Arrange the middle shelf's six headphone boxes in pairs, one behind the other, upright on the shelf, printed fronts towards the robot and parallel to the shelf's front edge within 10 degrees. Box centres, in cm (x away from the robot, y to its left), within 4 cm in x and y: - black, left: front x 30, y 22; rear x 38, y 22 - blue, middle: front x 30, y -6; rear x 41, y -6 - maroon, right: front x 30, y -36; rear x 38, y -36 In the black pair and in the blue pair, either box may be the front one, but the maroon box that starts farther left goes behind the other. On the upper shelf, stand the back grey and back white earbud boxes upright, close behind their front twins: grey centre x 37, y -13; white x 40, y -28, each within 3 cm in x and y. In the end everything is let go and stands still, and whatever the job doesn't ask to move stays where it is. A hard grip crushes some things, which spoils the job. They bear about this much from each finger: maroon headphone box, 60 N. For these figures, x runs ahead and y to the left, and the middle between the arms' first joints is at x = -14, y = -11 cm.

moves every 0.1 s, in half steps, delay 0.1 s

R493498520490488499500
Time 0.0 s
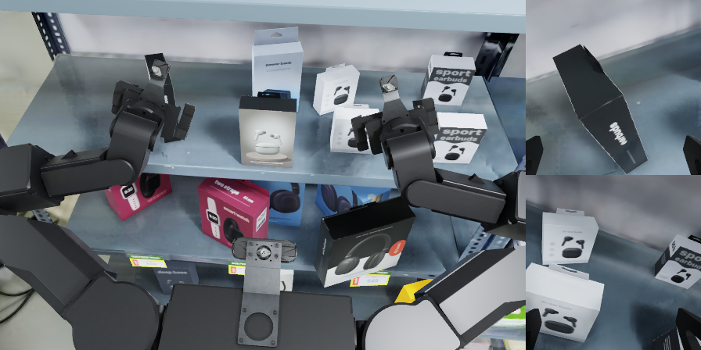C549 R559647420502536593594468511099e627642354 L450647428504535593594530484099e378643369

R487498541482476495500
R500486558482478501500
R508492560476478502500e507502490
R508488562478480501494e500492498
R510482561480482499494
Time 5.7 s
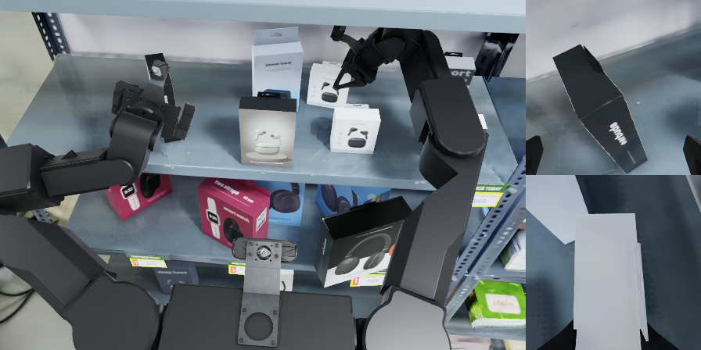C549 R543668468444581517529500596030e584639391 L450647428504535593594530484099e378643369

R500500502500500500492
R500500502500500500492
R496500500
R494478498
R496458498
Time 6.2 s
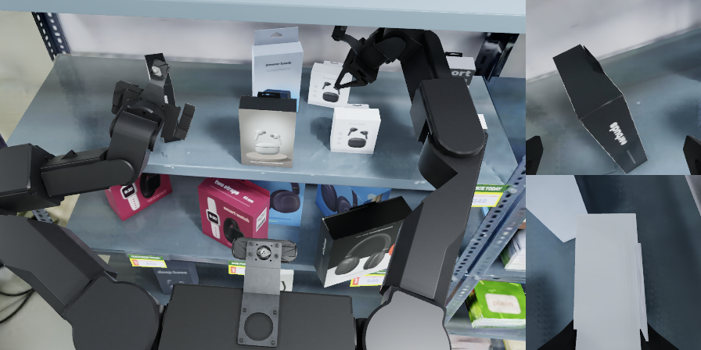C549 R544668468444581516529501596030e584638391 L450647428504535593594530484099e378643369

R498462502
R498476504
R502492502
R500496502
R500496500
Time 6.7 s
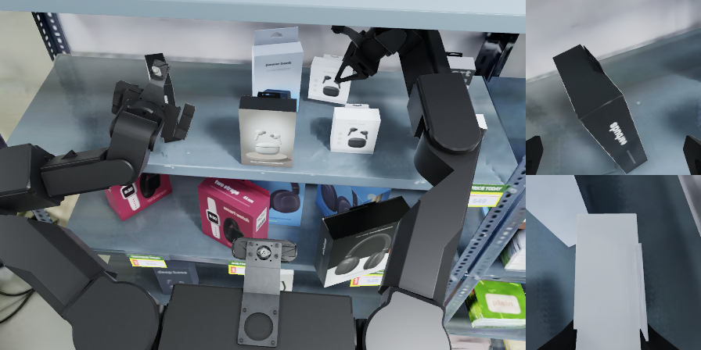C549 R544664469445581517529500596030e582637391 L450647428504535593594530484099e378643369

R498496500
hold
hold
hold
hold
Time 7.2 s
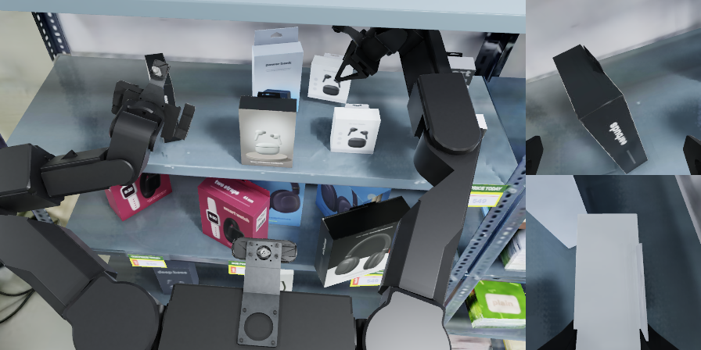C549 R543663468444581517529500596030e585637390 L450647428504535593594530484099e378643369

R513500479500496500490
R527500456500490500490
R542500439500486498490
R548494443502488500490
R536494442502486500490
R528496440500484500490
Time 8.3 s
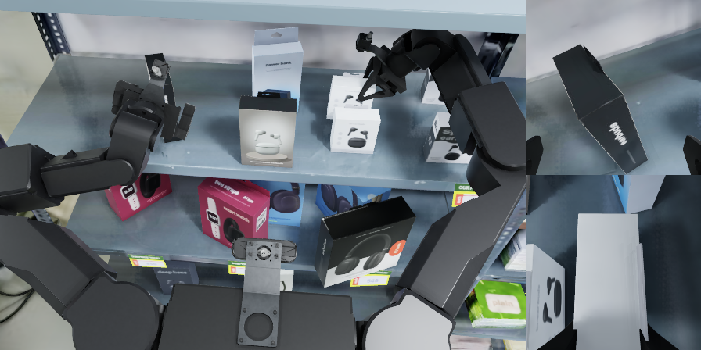C549 R555663449441580508512499599029e601633379 L450647428504535593594530484099e378643369

R515510481498498498490e505482486
R507512484498496500490e499478490
R513514487
R509516491
R512520493
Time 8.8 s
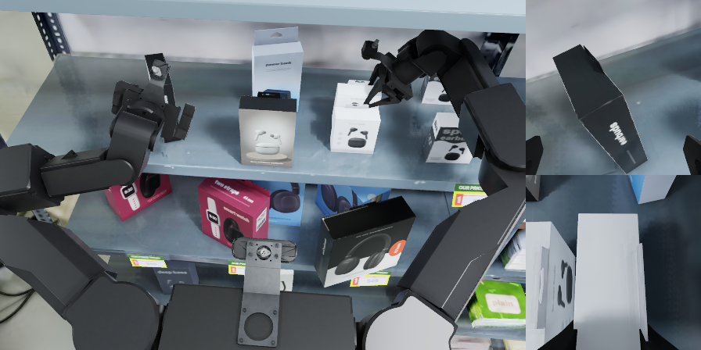C549 R556665446441580507510499599029e602631377 L450647428504535593594530484099e378643369

R510522495
R506522496e500494496
R504518496e498494498
R514520495497500492490
R504500498
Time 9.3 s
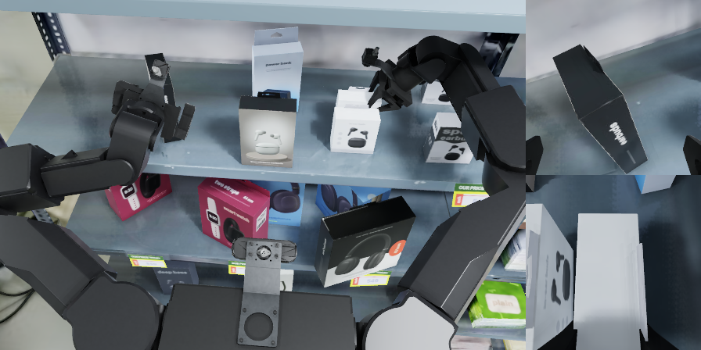C549 R557668446441580506510500599029e603631377 L450647428504535593594530484099e378643369

R504498498
R504498498
R504498498
hold
hold
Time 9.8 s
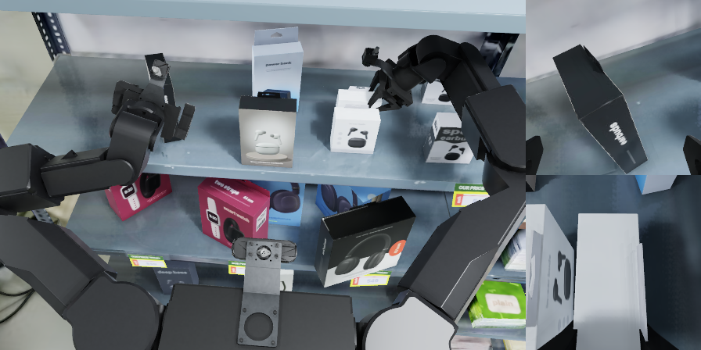C549 R557668446441581506510499600029e603631376 L450647428504535593594530484099e378643369

hold
R504502500
R504502500
hold
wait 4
R500500500500500500517 L503514492513502491500
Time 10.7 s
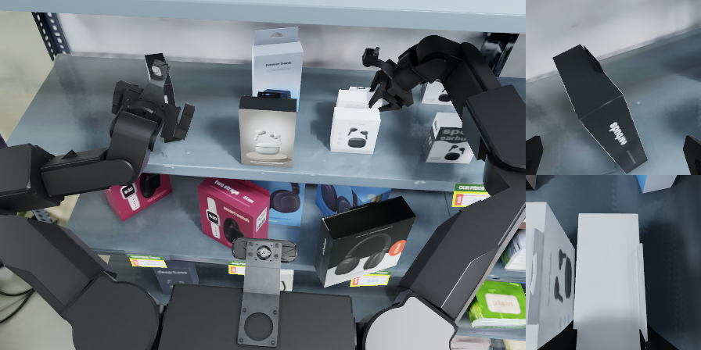C549 R557668446441581506510499600031e603631376 L450646428505532595595528486099e379646370

R500500500500500500517 L509526481525504480500
R500482500501502508516 L516558469523508482500
R500466500501504518505 L514560467523508482500e503546522
R498446500504508524500 L514558467521508483500
R494436500504508528500 L514554469523508482500
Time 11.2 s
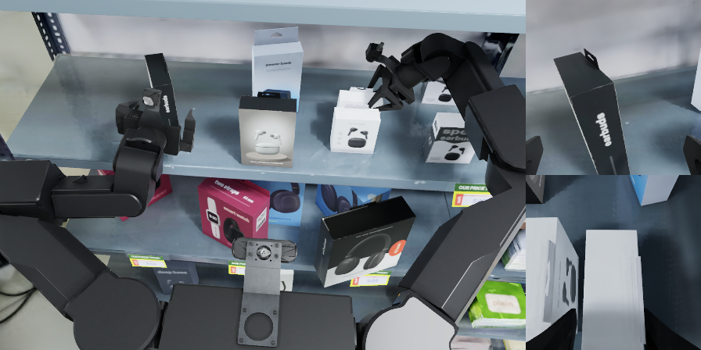C549 R557661446433573509514500599047e605629374 L452652423511501599599513489099e380656374

R471432492504510524500 L512560473515506485500e512580529
R451442487505512516500 L510562475511506487500e512590523
R453456479505504510500 L511552485503506490500
R446460477503502508500 L501546480505500492500
R439464484501508510500e513498485 L492550476507498491500e502580496
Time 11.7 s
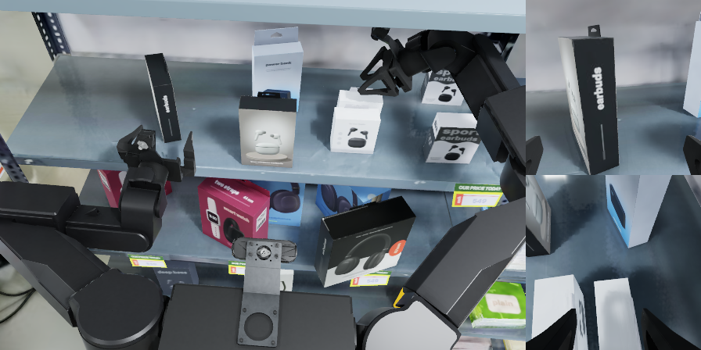C549 R548649445427565520526500597047e608626369 L451661416511484598599504490099e381672376

R447468479503502508500e513504489 L496568494496498494500e497584488
R440474478503498508500 L481562489496494494500
R437486490500504506500 L469546486504490496500
R439486486 L467560490496490498500
R437486486502496502500 L457566491492486501500e476558445
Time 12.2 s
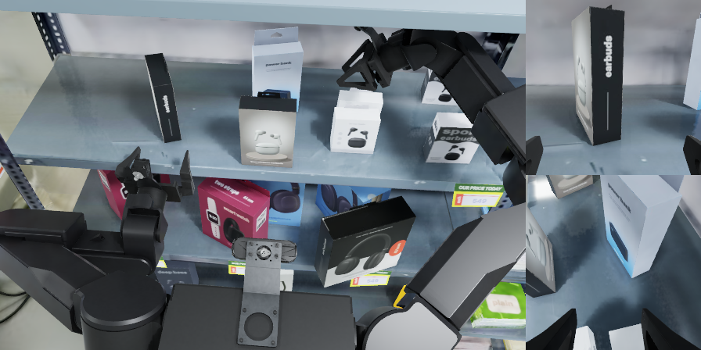C549 R538644443424561524530500595047e609625367 L448674413507485599600500493099e379686372

R427492493502498504500e485506521 L449558487494484500500
R419496489e482508525 L447568485492482501500
R439498486500492504500 L465544492494488502500e483536449
R445514494496496500500 L465542492494488500500
R442510498496500502500 L455550489494486500500
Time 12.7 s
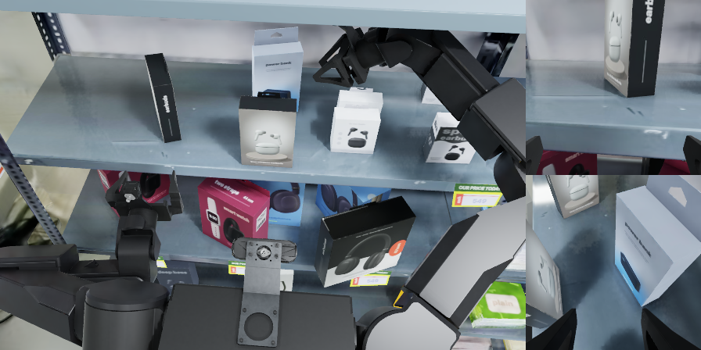C549 R525641443424558528533499594047e606624369 L438686410496487599600498504099e375698359

R425508493498498502500 L449568485490484503500
R441508490e481512523 L463544488494488502500e484526441
R445506490e484514525 L465540490494490502500
R438502496498498506500 L457546489496486500500
R426510495 L451564479492484503500
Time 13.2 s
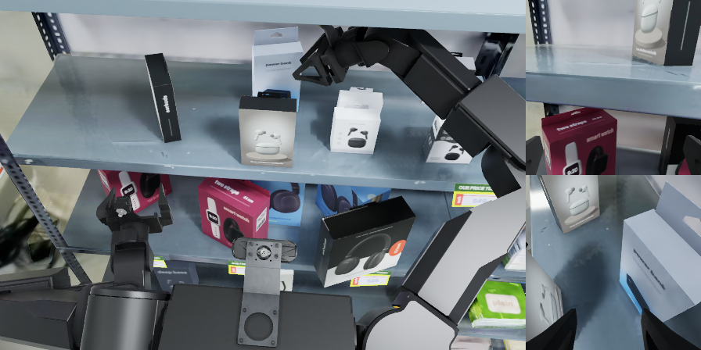C549 R515640443423557530535499594047e602624372 L430698407487492599599498513099e372703347

R441510488500494502500 L467536488496490502500e490524435
R445506492500496502505 L465538488496490502500e491526426
R441504494498500502505 L451548487498484500500
R428502495e466508530 L449570483492482501500
R439504486500494502500e474514528 L471544492494490498500
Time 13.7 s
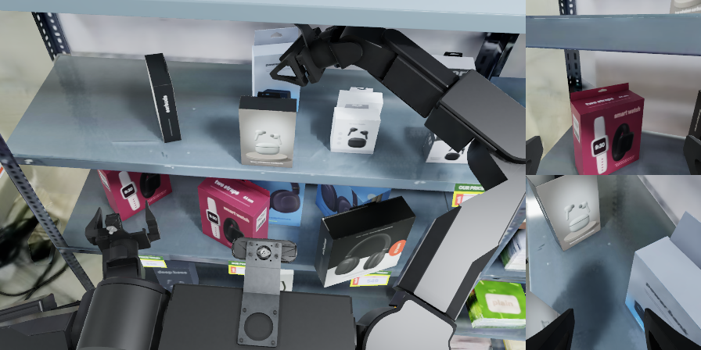C549 R503640443424557532537498593051e596622376 L420709404478495597597499522099e370708332

R435504486498494506500 L472544498494490500500e510532441
R431512494 L464554500492488501500e512534433
R431506494498498502500 L458566495488484501500
R419504491500498502500 L469556512488490503500
R424500497500504504500 L474542528488492505500
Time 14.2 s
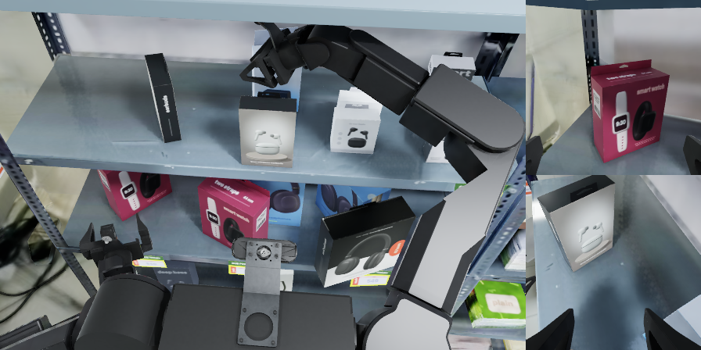C549 R489640442422555532537499593051e588622381 L414719404471500596596501529099e371712322

R437500494e462510525 L478538526490492505500
R429502485500500502505e458508525 L489526545488496505500e511516519
R425500489498506506505 L496528562482500505500e510514537
R439516488496504500500 L493512553494498504500
R443516480498502500510 L498508556490500507500
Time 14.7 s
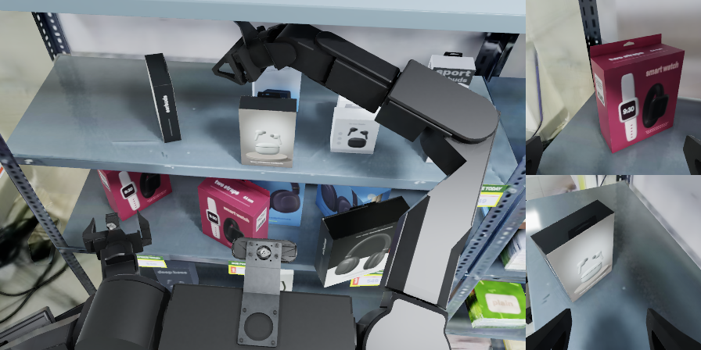C549 R474639442424553538545499590057e578620384 L411727415469512594595510530099e373713329

R451512487498510502510 L510514563482504505500
R447510485498510500506 L511494581489506511500
R438510476498508498511 L505494578489504511500
R444512478498512498510 L505504576485504509500
R451514481500514498506e454496509 L503502578487504509500
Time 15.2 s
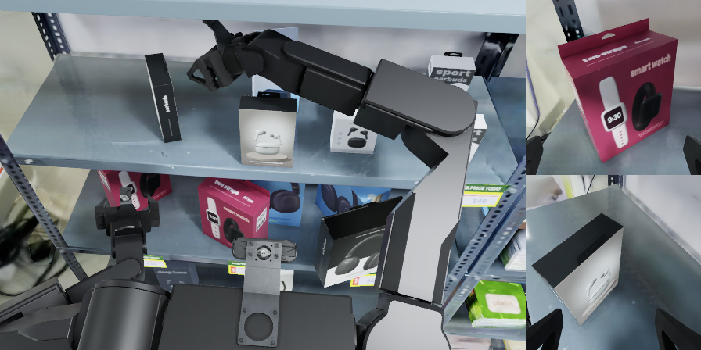C549 R465640442430552550558500581072e569618386 L415728432474525593596519522099e374711342

R465514482500506498500e471504510 L499496552492502507500
R458510477498504500511 L503502550490500505500
R459510485496514502510 L514512561484504505500
R449512479498512500506 L513500575488504507500
R454508471500504498500 L506500554492502503500
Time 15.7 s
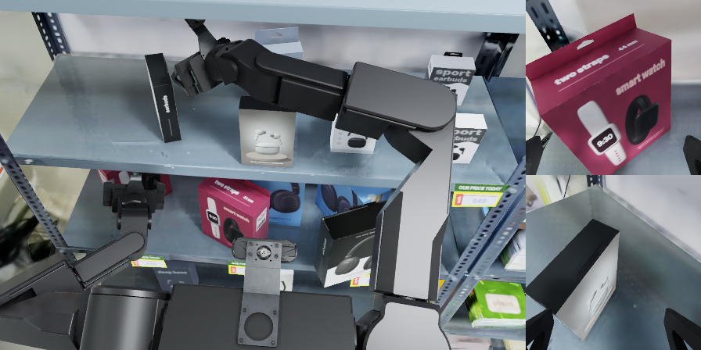C549 R459642442437552558568500574081e562617386 L417727445476532592595526516099e376708351

R465504478498504500510e468504506 L505508542492502503500
R473506488498506500510e473510510 L509510540490502503500
R469504488498504502506 L509504542492502503500
R469514486496502500500 L508502534494502500500
R475512490496504502500 L504506526494500500500
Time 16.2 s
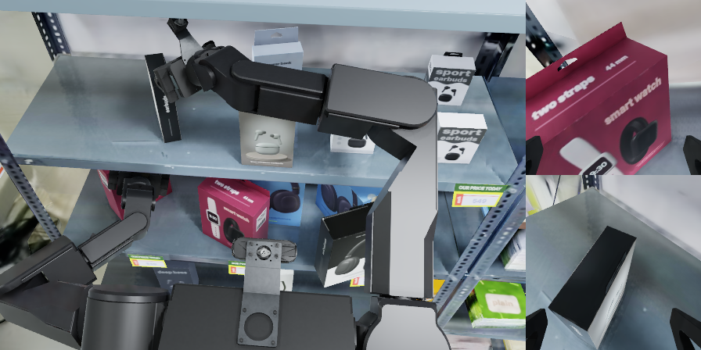C549 R455641439442552563573498569090e555615386 L418728454477538590595530512099e379707358

R479508491 L508504524
R477506489496500502500 L509504521496500500500
R479506491496502502500 L509506519
R479506491 L507502520496502500500
R480506493496502502500 L507502520
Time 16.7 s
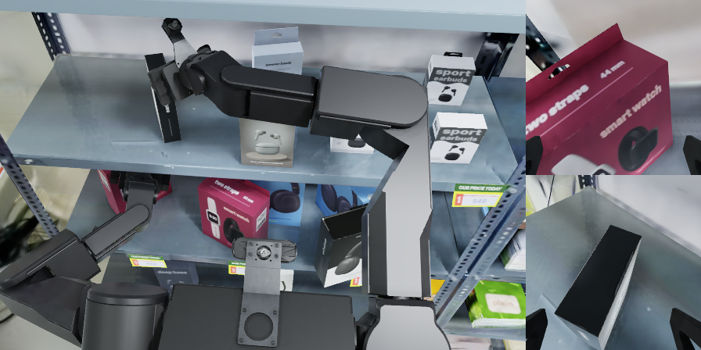C549 R453642439444552564575498566090e552615387 L418729458477540589594531510099e380706360

R484504495 L505500516
R486504495 L507504510
R490502497 L508504505
R490502497 L508502503
R490502497 L506502504
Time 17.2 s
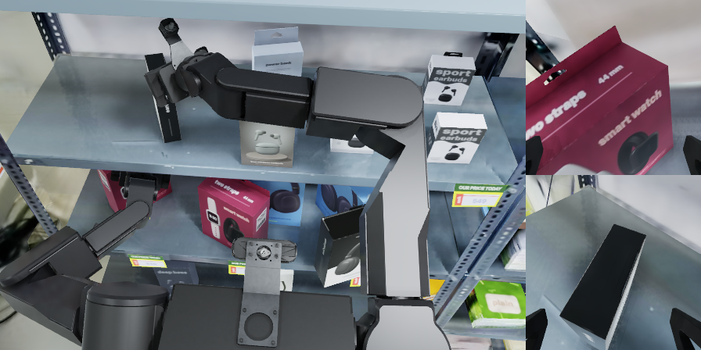C549 R452642438444552565575499566090e551615387 L418729459477540589594532510099e380706361

R492502499 L508502503
R496502498 L504502504
L504500504
hold
hold
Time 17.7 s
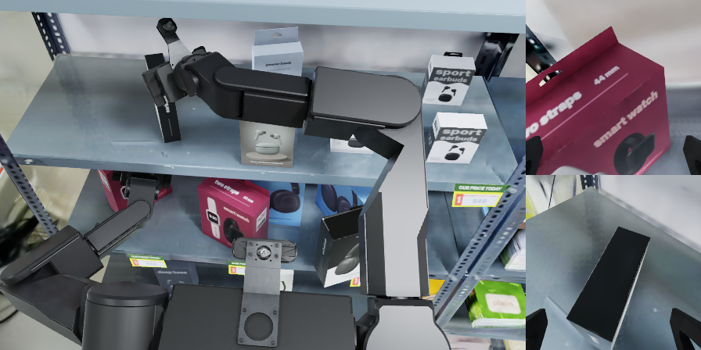C549 R451642438444552564575500566090e550616387 L419729459477540589595531510099e381707362

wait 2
R487520511
R475536522
R481534519
R487532521
R492524525
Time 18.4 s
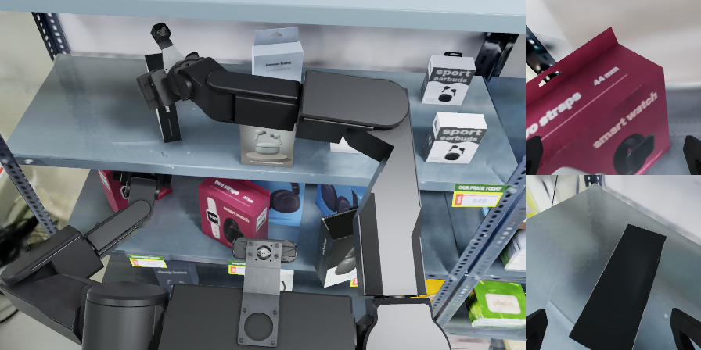C549 R447646440442552563575501567090e546619389 L419729459477541589595531510099e381707362

R488532525
R491530517
R499516512502502496492
R505504510502502498492
R505504508502500498485
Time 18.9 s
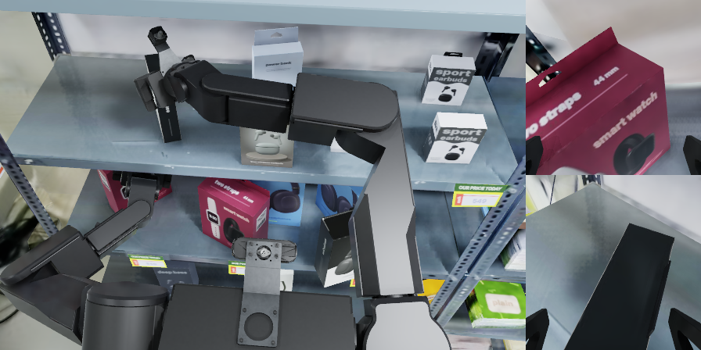C549 R444650443443552563575502566080e544621390 L419729459477541589595531510099e381707362

R504504504502500498485
R504504506502502498485
R504504506502502498485
R504504504502500498485
R502502502502500498485
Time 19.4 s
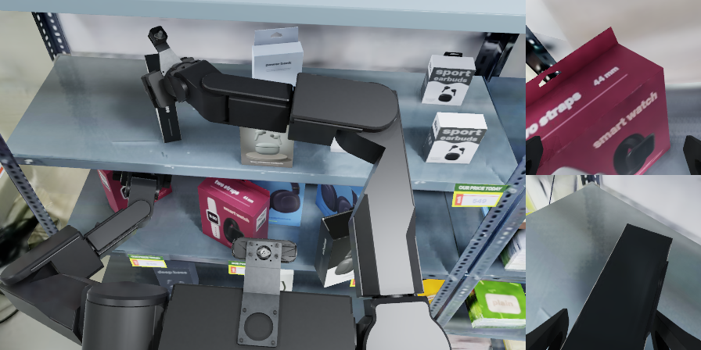C549 R444650443443552564575501566053e544621390 L419729459477541589595531510099e381707362

R502502502500500498485
R502500500500500500485
R502498500500500500485
R500500500500500500485
R500500500500500500492
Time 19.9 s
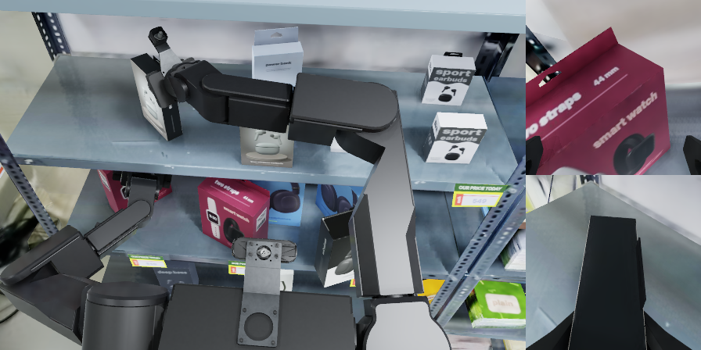C549 R445651444444552564575500566040e544621390 L419729459477541589595531510099e381707362

R502500500500500500492
R502500500500500500492
hold
R500478500
R500458500
R500462500
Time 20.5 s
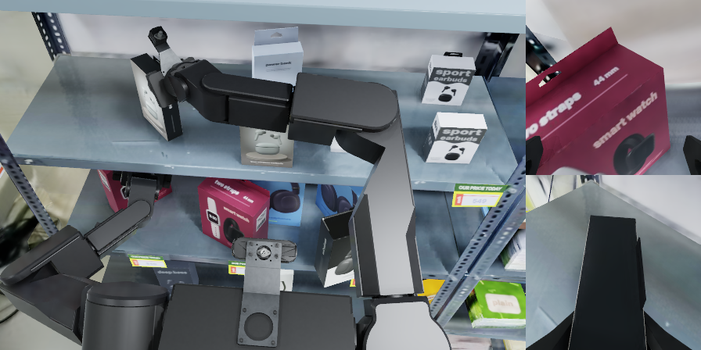C549 R445650444444555563575500567040e544621390 L419729459477541589595531510099e381707362

R498466502
R496478498
R496482498
R496482496
R496482496
R496482496
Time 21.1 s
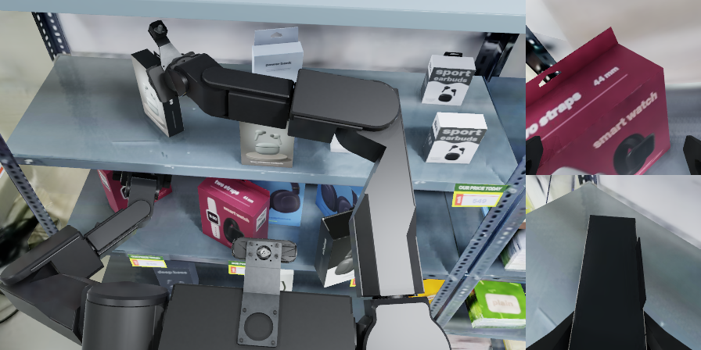C549 R445647444444553564575500566040e544619389 L419729459477541589595531510099e381707362

R498488498
R498496498
hold
hold
R524498500500484500490
R550494501500468500490
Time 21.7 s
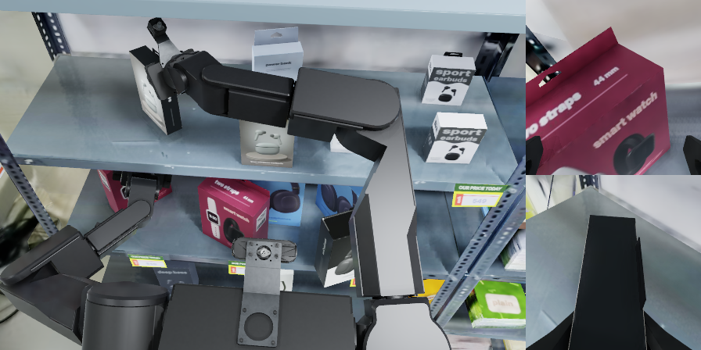C549 R443646441439553559570499572040e548619389 L419729459477541589595531510099e381707362

R587494516500470502490
R600498530498474502490
R583510515496468500490
R573508509498466500490
R575504515498470502490
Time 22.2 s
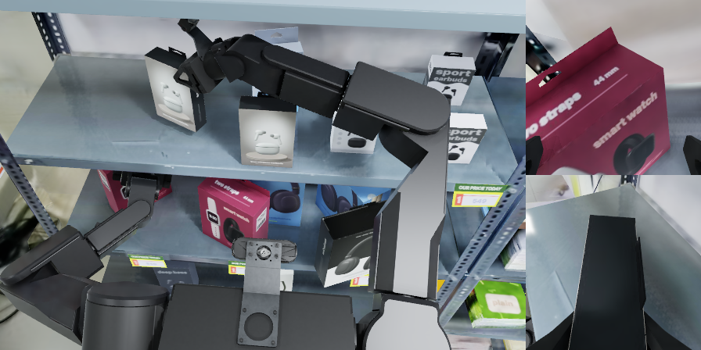C549 R459643440423553535541498591040e567623389 L419729459477541589595531510099e381707362

R586500526498474502490
R594502530496480502490
R592504526496484502490
R565506518496492502490
R563508516496496504490e542532499
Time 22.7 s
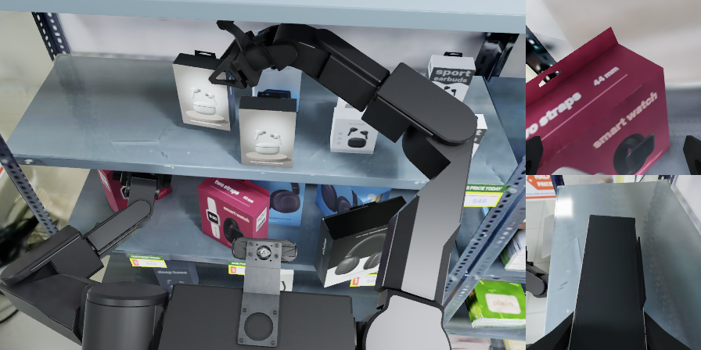C549 R478642442417554517519498598040e580630389 L419729459477541589595531510099e381707362

R570512503498490502490e546536497
R575514509496494502490
R581512515496498502490
R578510505496494502490
R576512503496496502490
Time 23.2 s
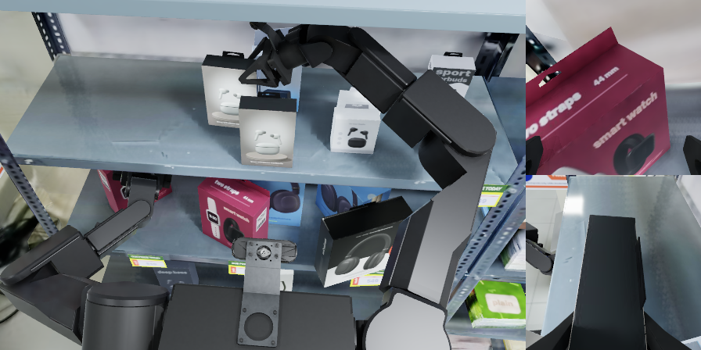C549 R494642440416553509509498600040e589634387 L419729459477541589595531510099e381707362

R581516509496498500490
R582518505496496500490
R575516507498498502490
R567520506
R556524504
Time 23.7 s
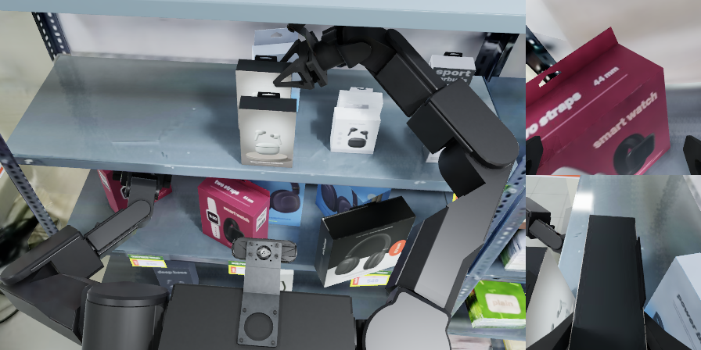C549 R508644440416553506506498600040e597637384 L419729459477541589595531510099e381707362

R546524499e532534492
R538522498e526532494
R528520494
R522520495
R514522493
